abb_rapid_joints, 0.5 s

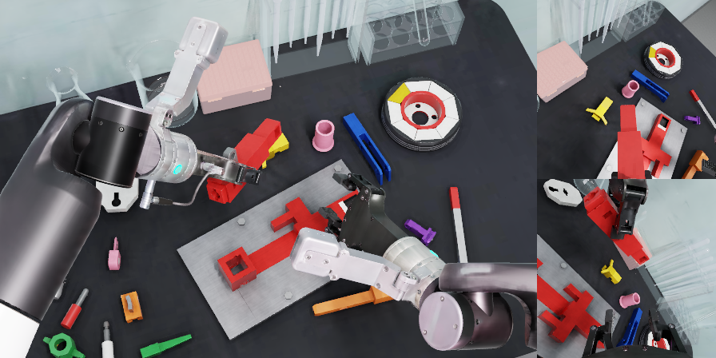R joints 64 55 -92 -123 45 43 -36, 475 -92 176, 84 28 -47, 54 -47 69, 43. L joints -72 26 67 -69 -85 68 -1, 546 27 177, 21 -50 -84, -62 -73 28, 30. Camera 93 86 1089, 42 -10 -90, -23 -97 0
T_ROB_R: MoveAbsJ [64.1,54.5,-91.9,-122.9,45.4,43.1,-36.0], vmax, fine, tool0;
T_ROB_R: g_MoveTo 42.5;
T_ROB_L: MoveAbsJ [-72.1,25.5,66.7,-69.3,-84.6,68.0,-0.7], vmax, fine, tool0;
T_ROB_L: g_MoveTo 30.1;

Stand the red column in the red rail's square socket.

T_ROB_R: MoveAbsJ [78.6,47.1,-109.3,-106.9,10.6,27.1,-16.5], vmax, fine, tool0;
T_ROB_R: g_MoveTo 41.4;
T_ROB_L: MoveAbsJ [-75.2,26.5,72.0,-69.2,-88.7,65.2,-0.7], vmax, fine, tool0;
T_ROB_L: g_MoveTo 0.0;
